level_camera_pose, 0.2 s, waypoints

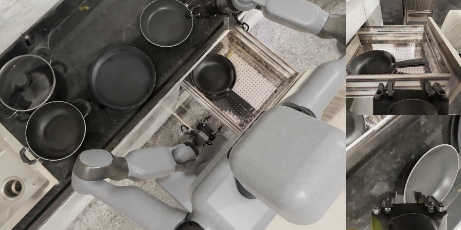R 71 1018 591, -55 81 22, -83 -50 -23, 41. L 197 1212 199, 55 60 58, 73 0 -68, 56. Camera 1491, 0 98 18, 100 0 0
R518754398445581522417450477041 L549803300555560558573500432056

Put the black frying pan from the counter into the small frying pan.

R517755398445581522417450477042 L549803300555560559573500432056
